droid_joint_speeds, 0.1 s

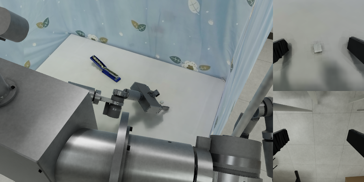R joints 115 -35 -92 -109 58 129 -55, 336 -544 106, -3 -1 -100, 100 -2 -3, 96. L joints 43 114 -10 -19 -1 32 -60, 540 -178 15, 59 -48 -65, -63 -77 0, 96. Camera -243 -385 1065, 58 26 -77, 41 -91 0

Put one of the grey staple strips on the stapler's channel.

[0.00, 0.00, 0.00, 0.00, 0.00, 0.00, 0.00, 0.00, 0.00, 0.00, 0.00, 0.00, 0.00, 0.00, 0.00, 0.42]
